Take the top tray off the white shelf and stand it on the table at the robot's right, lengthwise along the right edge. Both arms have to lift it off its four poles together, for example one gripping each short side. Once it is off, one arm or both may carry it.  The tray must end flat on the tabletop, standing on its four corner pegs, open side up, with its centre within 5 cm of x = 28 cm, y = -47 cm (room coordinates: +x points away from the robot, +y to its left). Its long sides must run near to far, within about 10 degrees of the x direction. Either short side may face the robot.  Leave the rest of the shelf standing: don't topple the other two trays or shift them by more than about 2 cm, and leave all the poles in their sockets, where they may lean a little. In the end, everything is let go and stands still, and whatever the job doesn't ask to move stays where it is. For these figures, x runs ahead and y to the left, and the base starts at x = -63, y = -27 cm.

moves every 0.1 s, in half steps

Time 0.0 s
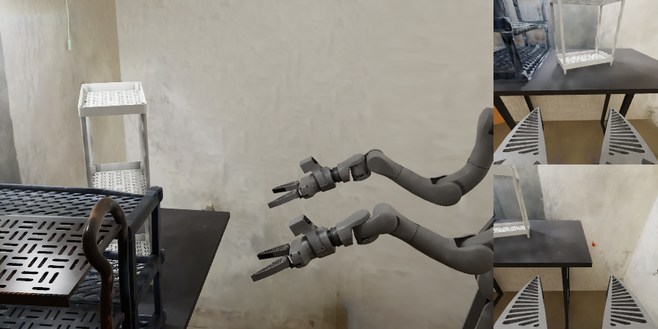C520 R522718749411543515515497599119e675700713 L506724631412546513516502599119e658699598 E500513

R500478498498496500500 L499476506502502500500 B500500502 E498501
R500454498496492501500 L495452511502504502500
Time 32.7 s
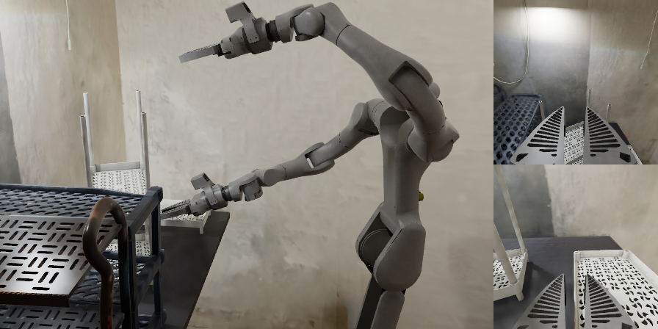C520 R424723727408537511512501599035e574694764 L457570648407530521522501597035e599566581 E500513

R548450494e524506514
R556454494e531512510
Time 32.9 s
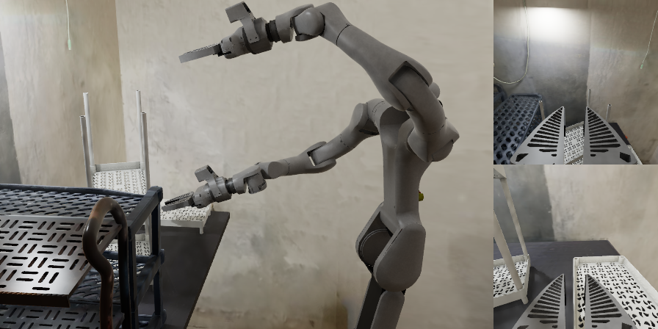C520 R426717728407536511513502599035e575693765 L457570648407530521522501597035e599566581 E500513

R557474488505498497500
R549480486503498496500
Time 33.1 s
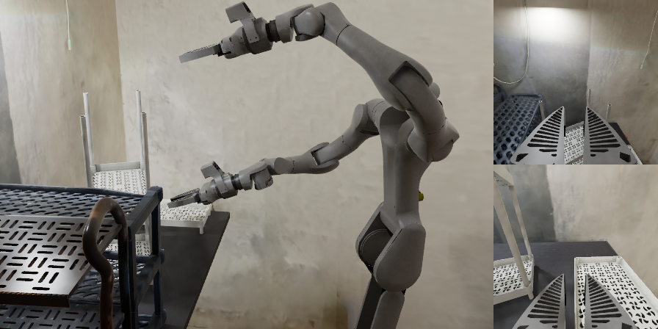C520 R432713726407536511512501599035e578694767 L457570648407530521522501597035e599566581 E500513

R527490495
R513502498e507506493
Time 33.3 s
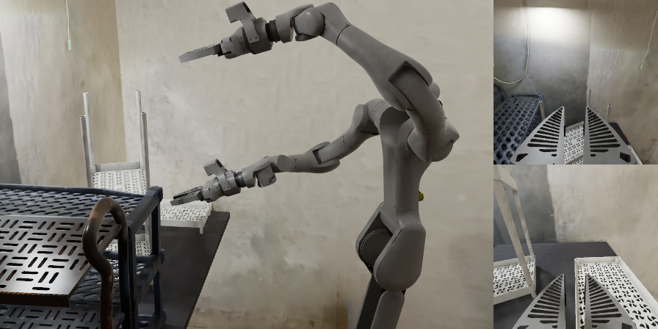C520 R434711726407536511513502599035e579694767 L457570648407530521522501597035e599566581 E500513

R506510501e506508491
R505510497
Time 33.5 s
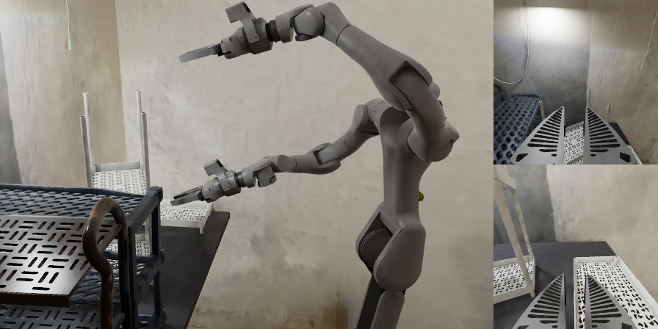C520 R434711726408537511513501599035e579695766 L457570648407530521522501597035e599566581 E500513

R505508497
R502506498
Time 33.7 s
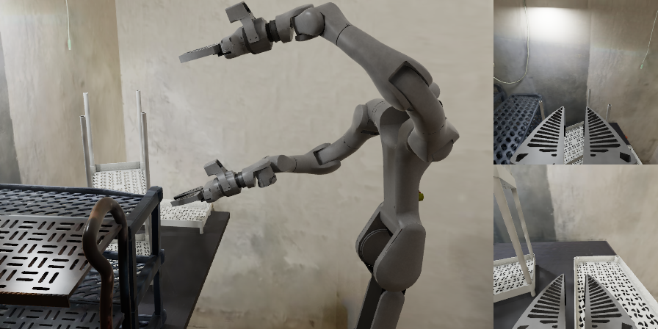C520 R435712726408537511512501599035e579695766 L457570648407530521522501597035e599566581 E500513

R502504498
hold
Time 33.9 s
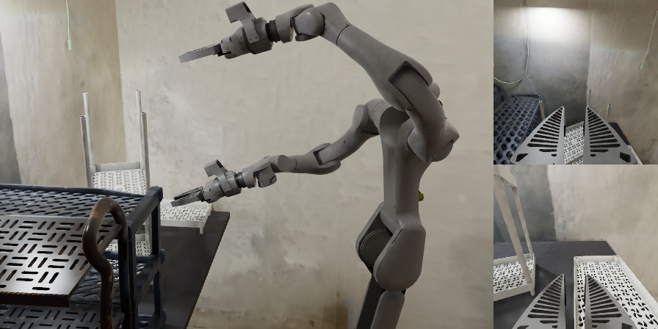C520 R435712726408537511512500599035e579695766 L457570648407530521522501597035e599566581 E500513

hold
hold
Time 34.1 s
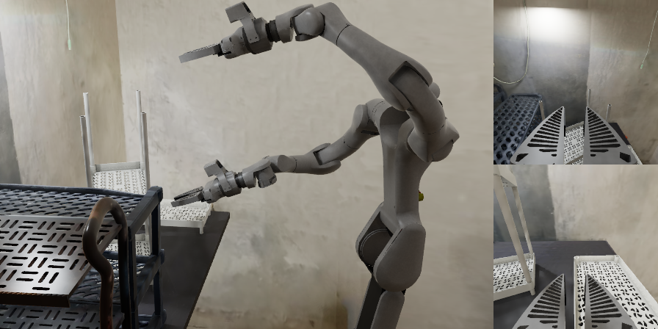C520 R435712726408537511512500599035e579695766 L457570648407530521522501597035e599566581 E500513

hold
hold
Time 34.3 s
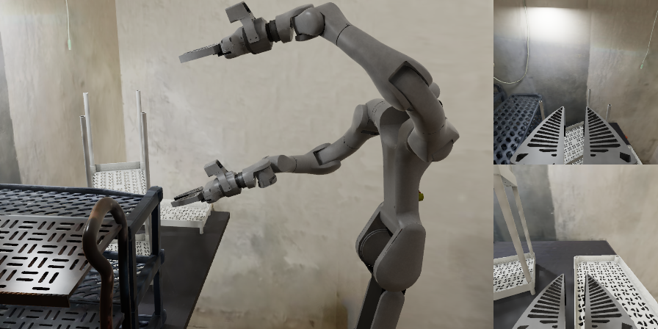C520 R435712726408537511512500599035e579695766 L457570648407530521522501597035e599566581 E500513

hold
hold
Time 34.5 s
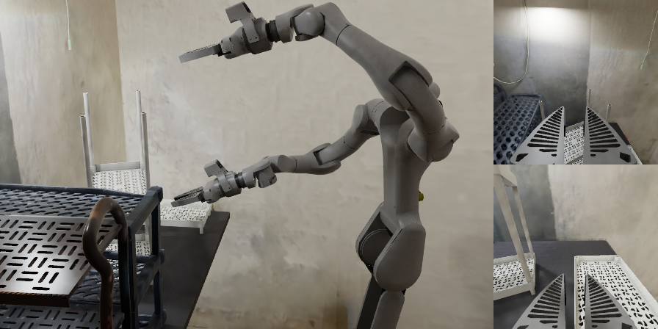C520 R435712726408537511512500599035e579695766 L457570648407530521522501597035e599566581 E500513

hold
hold
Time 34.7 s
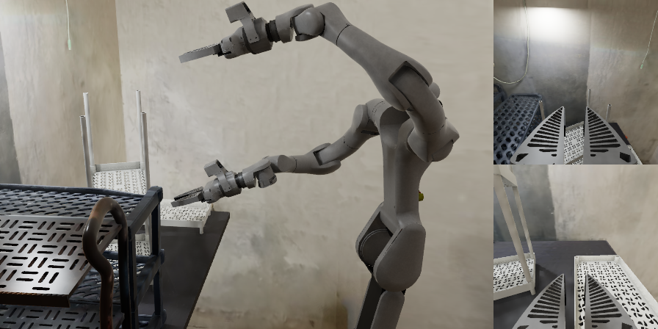C520 R435712726408537511512500599035e579695766 L457570648407530521522501597035e599566581 E500513

hold
hold
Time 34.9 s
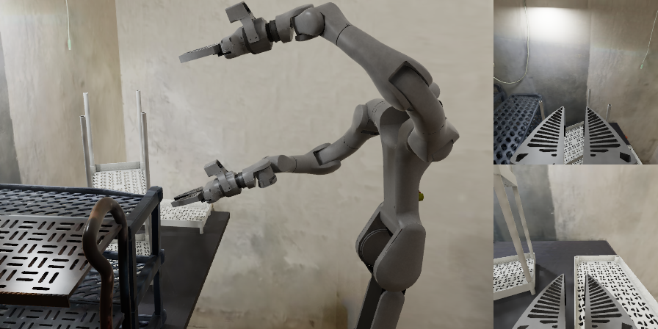C520 R435712726408537511512500599035e579695766 L457570648407530521522501597035e599566581 E500513

hold
hold
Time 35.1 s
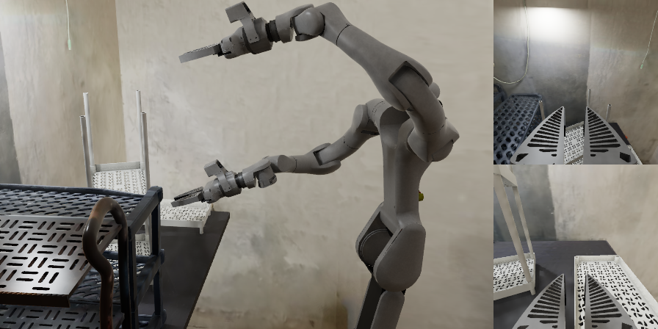C520 R435712726408537511512500599035e579695766 L457570648407530521522501597035e599566581 E500513

done
